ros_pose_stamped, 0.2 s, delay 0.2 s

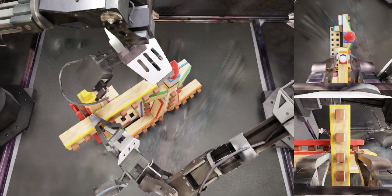R -89 119 228, 61 79 1, -1 -1 100, 40. L 7 -3 300, 16 -21 -96, -79 -61 0, 27. Camera -254 2 729, 41 0 -91, 1 -100 0
right_pose: {position: {x: -0.0889, y: 0.1187, z: 0.2280}, orientation: {x: 0.228, y: 0.664, z: 0.674, w: 0.230}}
right_gripper: {position: 0.0402}
left_pose: {position: {x: 0.0073, y: -0.0027, z: 0.2996}, orientation: {x: 0.889, y: -0.437, z: 0.119, w: 0.060}}
left_gripper: {position: 0.0274}

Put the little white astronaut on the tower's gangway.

right_pose: {position: {x: -0.0871, y: 0.1180, z: 0.2268}, orientation: {x: 0.229, y: 0.663, z: 0.674, w: 0.231}}
right_gripper: {position: 0.0392}
left_pose: {position: {x: 0.0073, y: -0.0020, z: 0.2817}, orientation: {x: 0.891, y: -0.436, z: 0.119, w: 0.055}}
left_gripper: {position: 0.0000}
